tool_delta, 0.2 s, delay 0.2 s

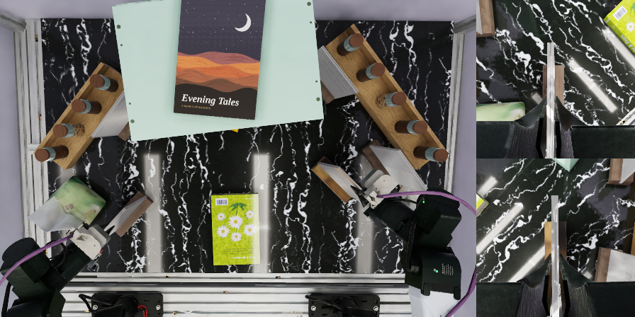R 272 817 -143, -54 67 50, 71 5 71, 7. L -291 820 -237, 53 67 52, 73 -5 -68, 6. Camera 1006, 1 100 -10, 100 -1 0

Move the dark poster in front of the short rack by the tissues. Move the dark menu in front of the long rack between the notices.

R572561521488504505493 L573439519506505500494
